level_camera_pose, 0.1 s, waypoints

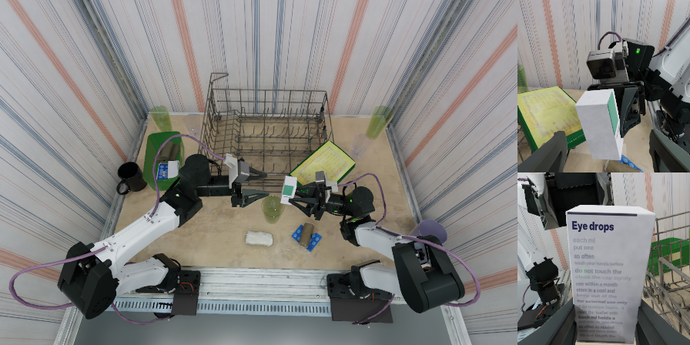R 98 712 370, -98 -9 15, 13 21 97, 36. L 13 640 367, 99 8 7, 8 -4 -100, 56. Camera 952, 0 84 54, 100 0 0
R524678342402491515513521597036 L503660342599508507508496400056

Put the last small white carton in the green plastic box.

R520674341401488505504504600033 L502657341600505507507499400057
